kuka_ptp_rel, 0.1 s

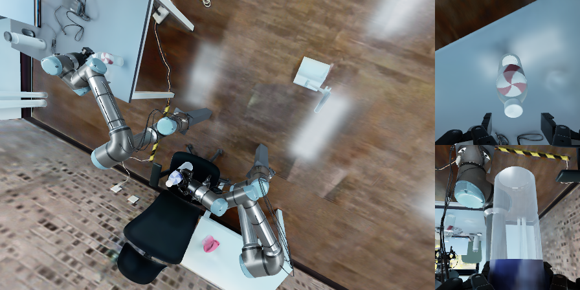R joints -211 -129 131 -151 -47 -22, -87 87 1171, -25 89 -38, -96 -27 0, 63. L joints 148 -94 102 -122 -83 -15, 159 927 1039, 12 41 -91, -96 27 0, 65. Camera 493 -72 1954, -36 7 -93, 49 -83 -25

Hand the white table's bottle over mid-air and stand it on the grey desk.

R: PTP_REL {A1 -1.87, A2 3.94, A3 -1.77, A4 -2.39, A5 -0.51, A6 0.37}
R: GRIP(22.9)
L: GRIP(65.3)
